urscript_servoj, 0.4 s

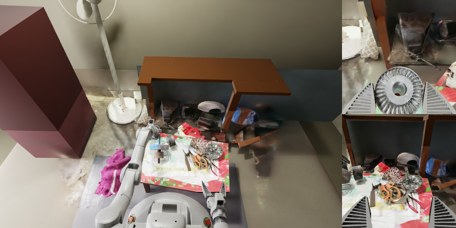R joints -127 3 8 -163 4 -18 5, 339 -266 214, 93 -2 -37, -1 -100 2, 119. L joints -2 -3 5 -46 -6 58 5, 821 155 104, 65 -5 -76, -6 -100 1, 98. Camera -87 -20 1337, 66 3 -75, 4 -100 0
servoj([-2.2229, 0.0607, 0.1475, -2.8525, 0.0785, -0.3127, 0.0921]) # right
rq_move(2) # right
servoj([-0.0416, -0.0598, 0.0924, -0.8065, -0.1054, 1.0068, 0.0835]) # left
rq_move(46) # left

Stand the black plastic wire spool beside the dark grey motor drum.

servoj([-0.0342, -0.0568, 0.1014, -0.8192, -0.1026, 1.0051, 0.0751]) # left
rq_move(5) # left
